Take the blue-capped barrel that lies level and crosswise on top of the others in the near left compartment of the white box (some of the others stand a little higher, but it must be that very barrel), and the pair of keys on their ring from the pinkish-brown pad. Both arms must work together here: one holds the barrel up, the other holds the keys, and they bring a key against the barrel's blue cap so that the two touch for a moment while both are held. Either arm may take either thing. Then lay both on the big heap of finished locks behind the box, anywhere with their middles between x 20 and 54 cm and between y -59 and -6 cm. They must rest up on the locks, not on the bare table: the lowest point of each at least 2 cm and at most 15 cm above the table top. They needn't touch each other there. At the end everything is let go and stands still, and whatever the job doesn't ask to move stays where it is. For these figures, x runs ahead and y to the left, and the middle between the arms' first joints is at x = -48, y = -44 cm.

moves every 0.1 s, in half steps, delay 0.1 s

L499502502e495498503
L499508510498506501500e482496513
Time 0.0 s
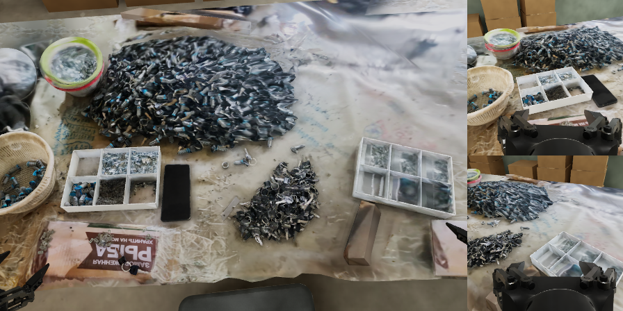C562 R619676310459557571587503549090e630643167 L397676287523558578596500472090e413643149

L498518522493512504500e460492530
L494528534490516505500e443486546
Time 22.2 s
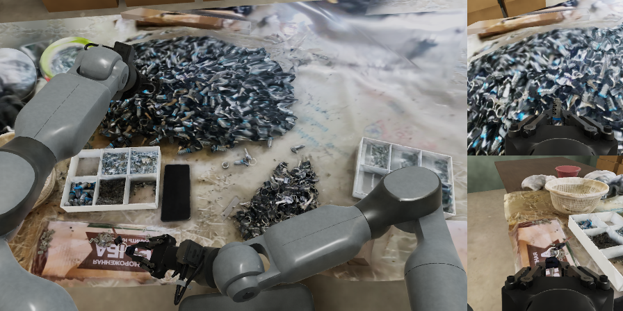C562 R437706296418553522526500597022e586657308 L447697412520581555594500466014e417609289

hold
hold
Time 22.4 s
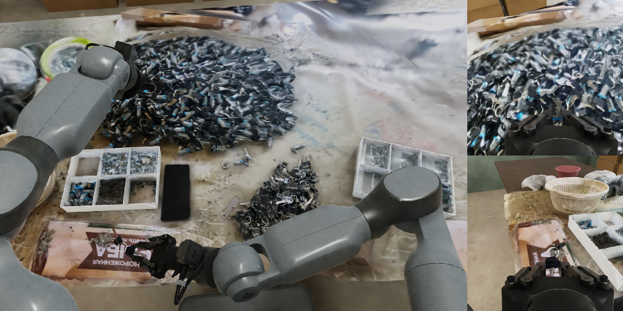C562 R437706296418553522526500597022e586657308 L447698412519581555594500467014e418609289

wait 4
R496500515499504502490e500502500
R488500555501510504490e498504499
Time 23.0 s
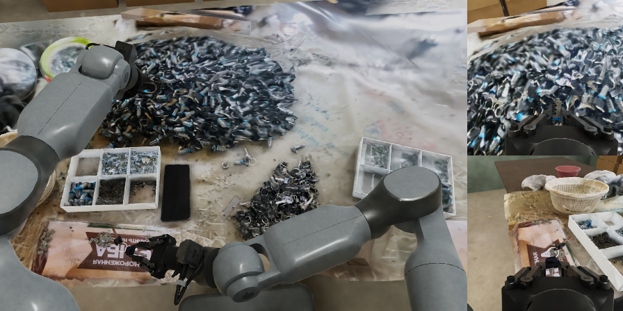C562 R437706296418553522526500597022e586657308 L447698412519581555594500467014e418609289

R480502611502518507490e497506497
R480500663503526511490e495510496
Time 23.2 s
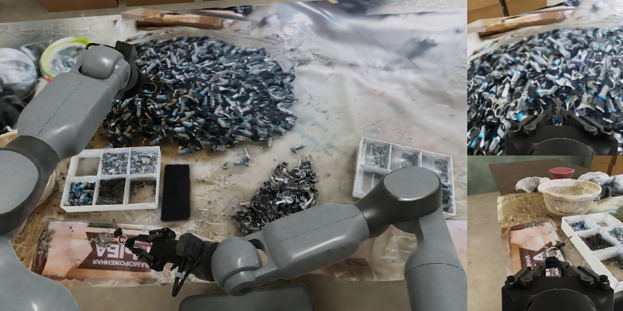C562 R436706303418551526530501595022e586657308 L447698412519581555594500467014e418609289

R488498701506534514490e495512496
R504498724508536515490e493514496
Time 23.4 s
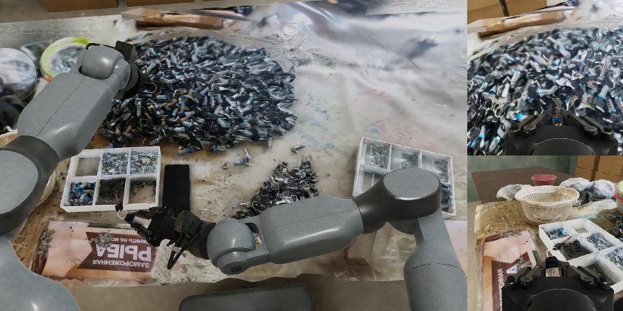C562 R434705321419547535540501592022e586658308 L447698412519581555594500467014e418609289

R521500729509536513490e491514495
R542498729509536513490e493514496
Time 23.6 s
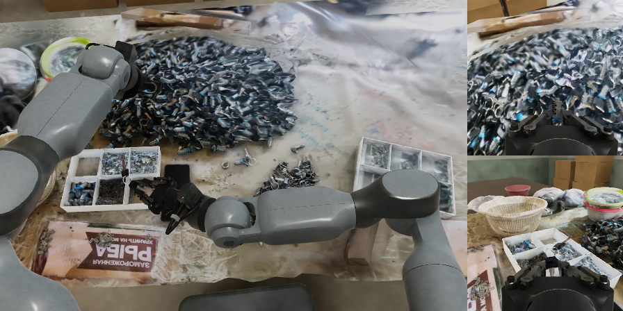C562 R435705344421541546551500586022e585659307 L447698412519581555594500467014e418609289

R555498705509534511490e493514496
R560502674508530509490e493512496
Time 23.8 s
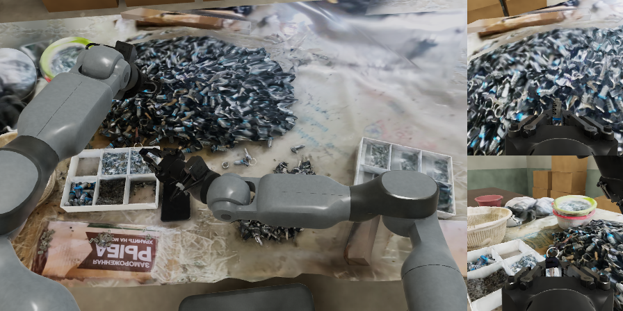C562 R439704367426536557561500579022e585660307 L447698412519581555594500467014e418609289

R551502627507520506490e493510496
R532502576503512503490e497508497
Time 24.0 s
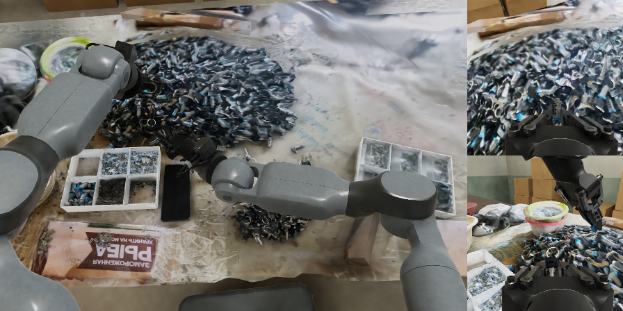C562 R446704383431532565568500573022e584661307 L447698412519581555594500467014e418609289

R513502529e496504499
hold
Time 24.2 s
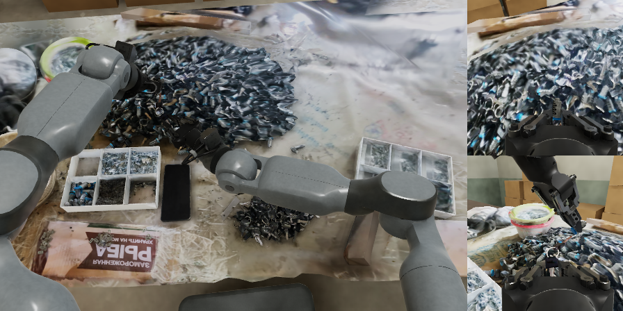C562 R449704390433531568571499570022e584662306 L447698412519581555594500467014e418609289

R492500493
R493500494
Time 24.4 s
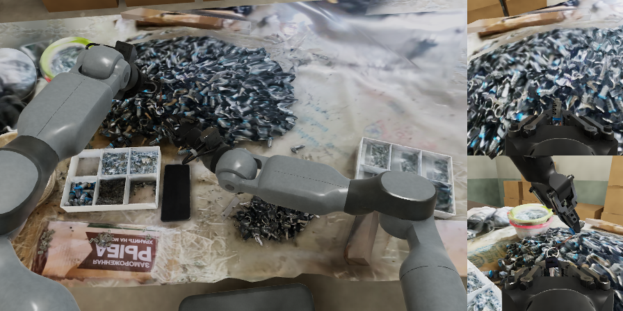C562 R449704390433531568571499570022e584662306 L447698412519581555594500467014e418609289

R495500494
R497502497
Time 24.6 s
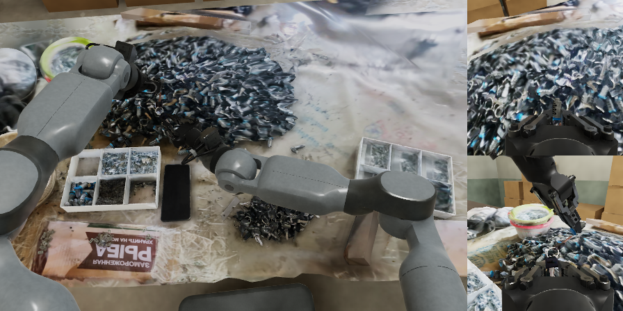C562 R449704390433531568571500570022e584662306 L447698412519581555594500467014e418609289

hold
hold
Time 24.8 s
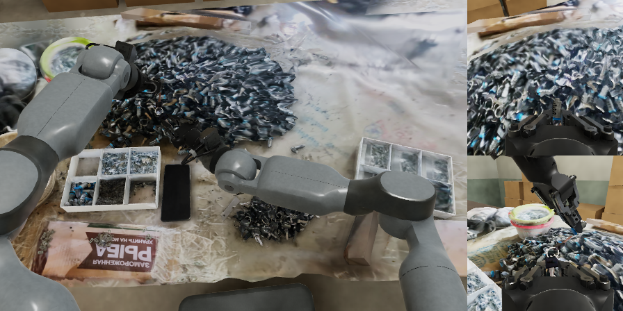C562 R448704389433531568571500570022e584662306 L447698412519581555594500467014e418609289

hold
hold
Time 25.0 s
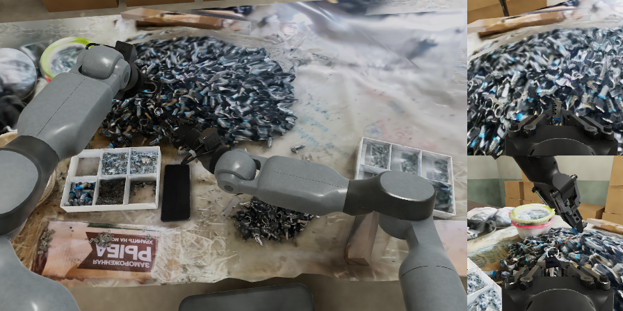C562 R448704389433531567571500570022e584662306 L447698412519581555594500467014e418609289

R499496502
R499494502
R499492504
R501488504
R500486506
R502488509
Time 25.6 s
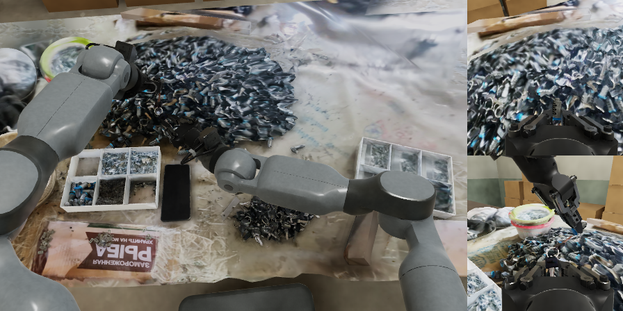C562 R448704390433531567571500570022e583662307 L447698412519581555594500467014e418609289

R502490509
R504492509
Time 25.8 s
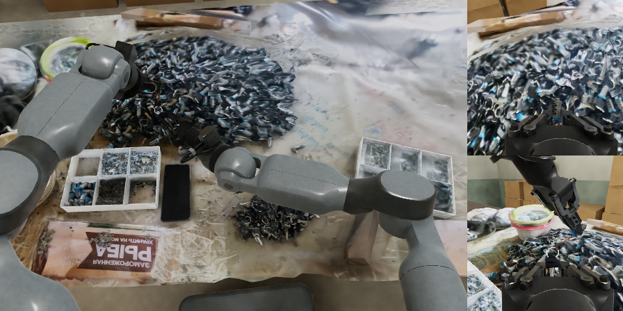C562 R448703390433531567571500570022e583661307 L447698412519581555594500467014e418609289

R502490509
R504490509
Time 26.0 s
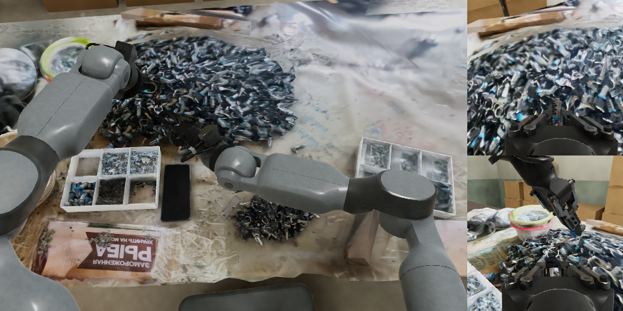C562 R448703391433531567571500570022e583661307 L447698412519581555594500467014e418609289

R504490509
R504490509
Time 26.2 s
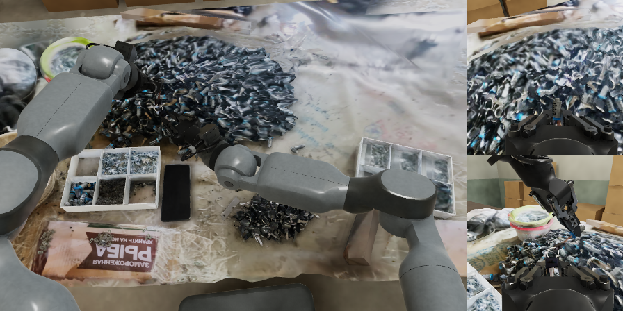C562 R448702391433531567571500571022e583661307 L447697412519581555594500467014e418609289

R505490512
R504490514
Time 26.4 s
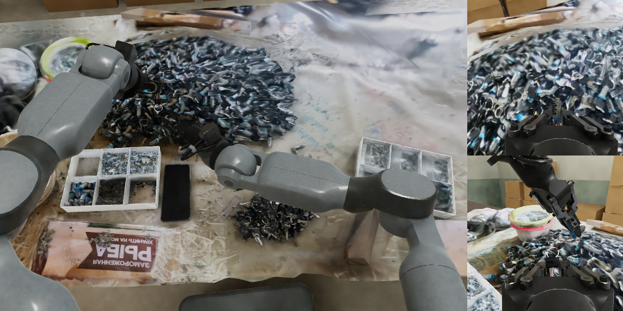C562 R448702391433531567571500571022e583661307 L447697412519581555594500467014e418609289

R506488514
R500500500500500500490
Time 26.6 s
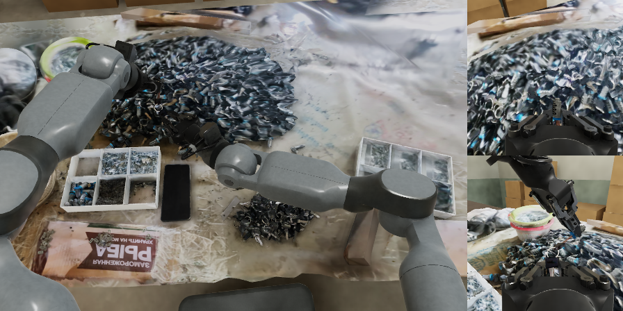C562 R448702391433532567570500571022e583660307 L447697412519581555594500467014e418609289

hold
hold
hold
R501498502
R501496504
R501496504
R501498502
R501498502
R501496502
R501498502
R501498502
R501498502
R501498502
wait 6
R510506501499500498490 L500508500
R520512502495500494490 L498518501
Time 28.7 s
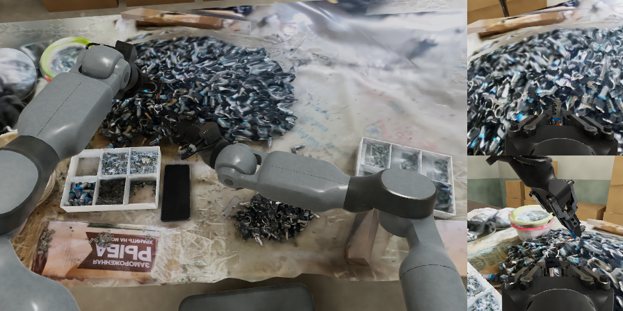C562 R448703391432532567570500571022e584660307 L447697412519581555594500467014e418609289

R529518500493500494490 L497526503
R528514510493502494490 L494524505e519494512
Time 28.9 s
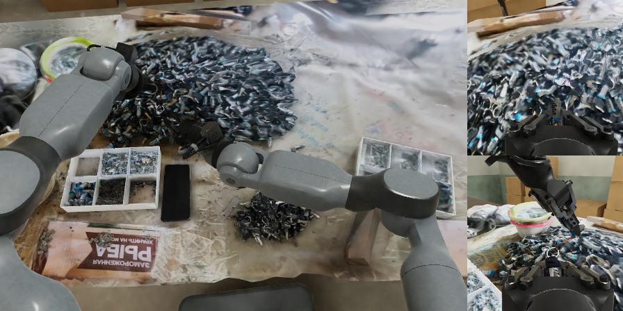C562 R450704391433534566570500572022e585660307 L448699412520581555594500467014e418610290

R528514519493502494490 L493522504e522490511
R522512517493500494490 L492514506
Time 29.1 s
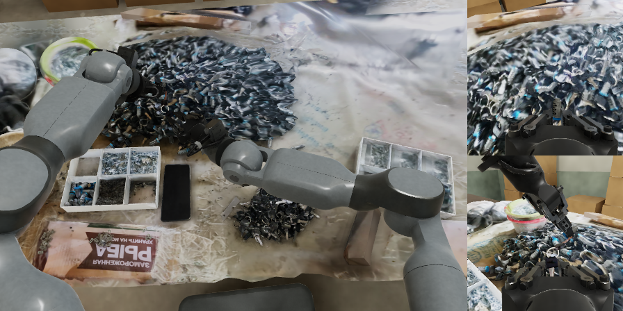C562 R453705393434537566571500571022e586659307 L447703412520581555594499467014e420610291

R519516512493498494490 L495506509
R511512505495500494490 L498504508
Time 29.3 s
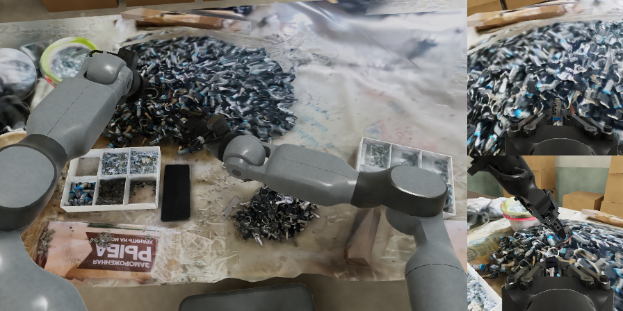C562 R455706395435539565571500571022e587658308 L447704413519581555594500467014e421610291

R511512505495500494490 L500504506e517492507
R508514502493498494490 L500504508e520490510
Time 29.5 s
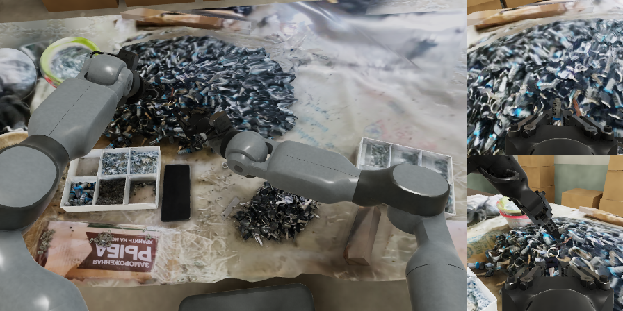C562 R457706396436541565571500570022e587657308 L447705413520581555594499467014e422610292

R511512505493498496490 L498506508
R511510505495500496490 L498504508
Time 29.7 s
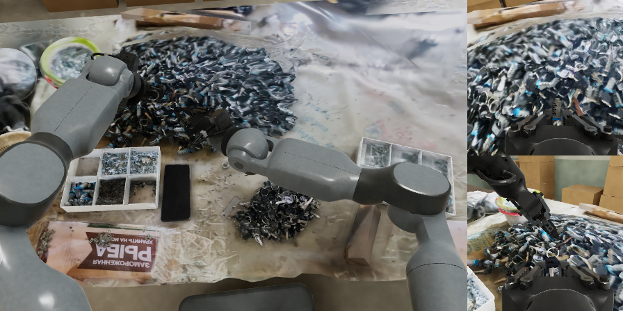C562 R458707397436543564571500571021e587656308 L447706413519581555594500467014e423609293

R511512505495500494490 L500504506
R508514502495498496490 L500504506
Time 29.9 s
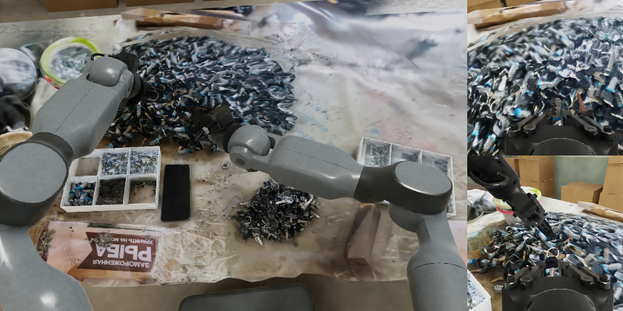C562 R459707398437545563571500570021e587656308 L446707413519581555594500467014e424610293

R504512501 L500502508e517494507
R503512497497500497490 L500500506e517490507
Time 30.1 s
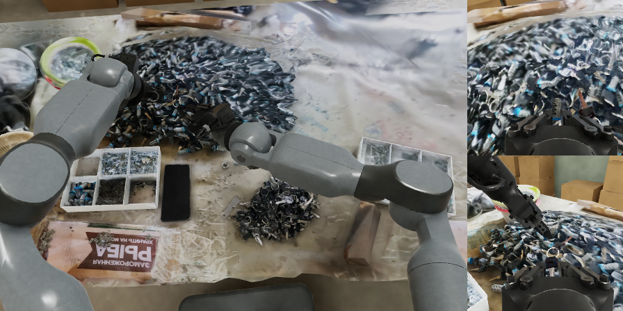C562 R460708399437546563571500571021e587655309 L446708413520581555594499467014e424610293

R504514495 L498498506
R500514494497498497490 L498496508
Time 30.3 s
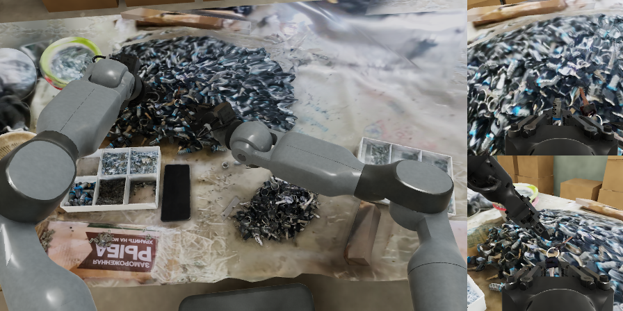C562 R461708400438546563571500570021e588655309 L446709413519582555594500467014e426609294

R500516494 L502498507
R501516496 L502502507
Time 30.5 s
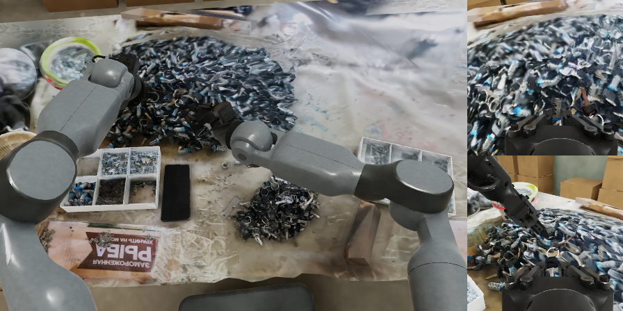C562 R461709400438547563571500570021e588655309 L446709413519581555594500467014e426609294

R500518494497498497490 L502502507
R500518494 L500502506
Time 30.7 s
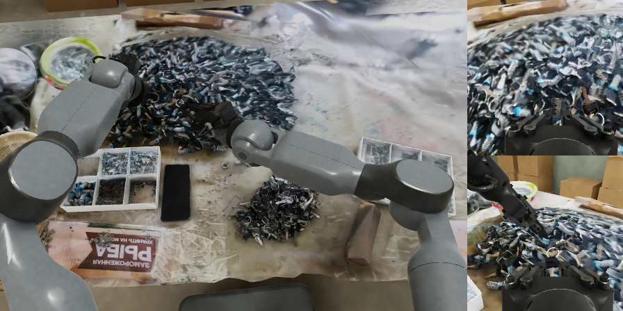C562 R462709401438547563571500570021e588655309 L446710413519582555594500467014e426610294

R500518494 L500500506e513494506
R498516493497498497490 L502500507e515494506
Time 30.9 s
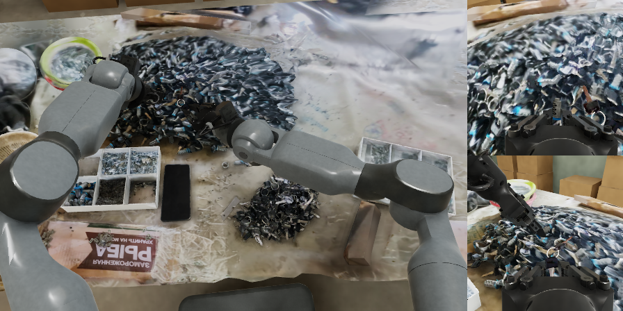C562 R462710401438548562571500570021e588655309 L446710414519581555594500467014e427610295

R498518493 L500498508
R496516493494498498490 L500498508
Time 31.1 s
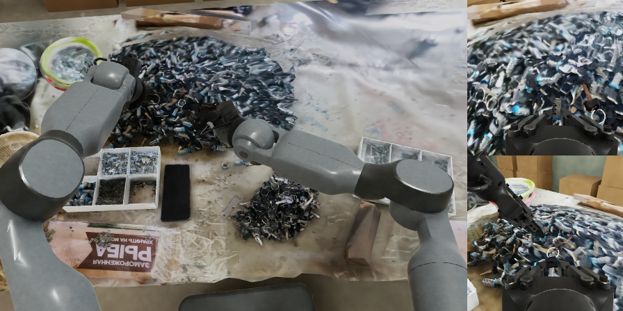C562 R463711402439549562571500570021e587655309 L446711414519582555594500467014e428610295

R496518493 L500502506
R496512493 L501500504
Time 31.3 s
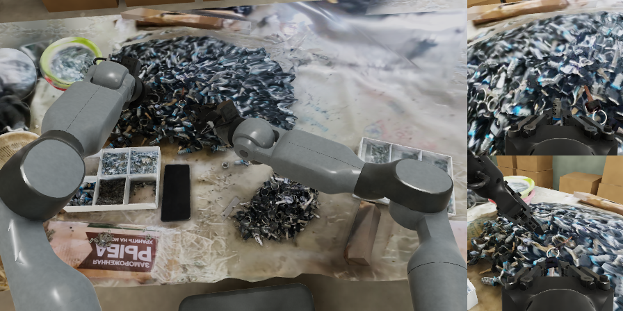C562 R463712402439550562571500570021e587655309 L446712414519581555594500467014e428610295

R493508490 L502494507
R493508490 L502494507
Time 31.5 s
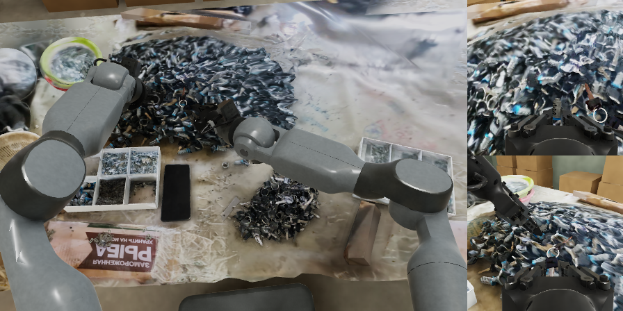C562 R464712403439550562571500570021e587655309 L446712414519582555594500467014e428611295

R493508490 L502494507
R493508490 L503494505
R493508490 L503496503
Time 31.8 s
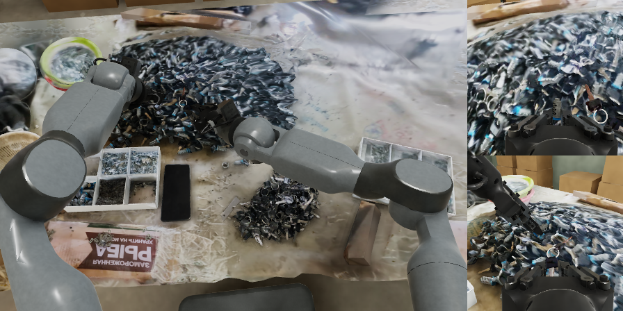C562 R464712402439550562571500570021e587655309 L446712414519581555594500467014e428611295

R495508490 L501496502
R496506493
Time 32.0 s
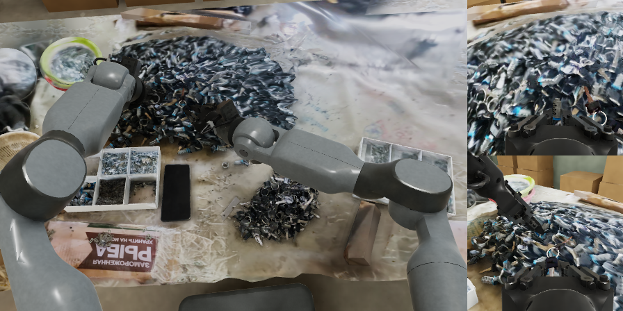C562 R463712402439550561571501571021e587655309 L446712414519581555594500467014e428611295

R497504495
R499504496
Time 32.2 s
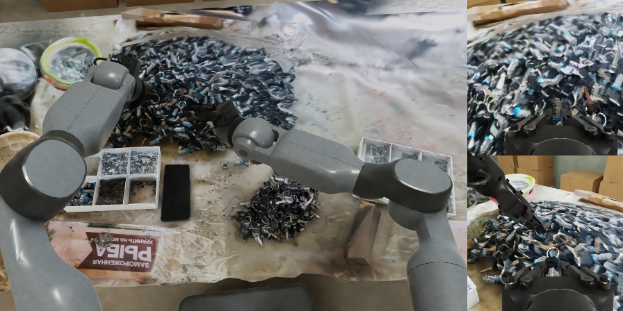C562 R463713402439550561571501571021e587655309 L446711414519581555594500467014e428610295

R499504498
hold
